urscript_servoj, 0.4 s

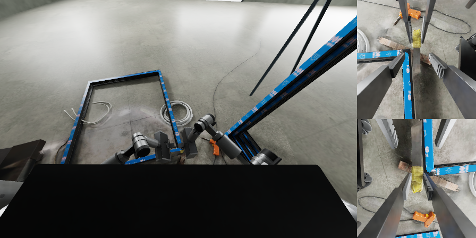R joints 133 -96 -134 -64 34 93 -56, 399 -35 197, -3 20 -98, 99 16 1, 22. L joints -90 -93 145 -102 -12 76 26, 389 16 221, 9 -53 -84, -99 -17 -1, 47. Torso joints 111. Base. Camera 144 0 946, 57 0 -82, 0 -100 0
servoj([2.3170, -1.6793, -2.3349, -1.1134, 0.5992, 1.6183, -0.9774]) # right
rq_move(195) # right
servoj([-1.5746, -1.6276, 2.5363, -1.7842, -0.2058, 1.3178, 0.4452]) # left
rq_move(126) # left
set_torso([0.111])
set_base([0.000, 0.000, 0.0000])

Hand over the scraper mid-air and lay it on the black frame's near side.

servoj([2.3157, -1.6717, -2.3239, -1.1588, 0.6018, 1.6540, -0.9547]) # right
rq_move(255) # right
rq_move(127) # left
set_base([0.000, 0.000, 0.0001])
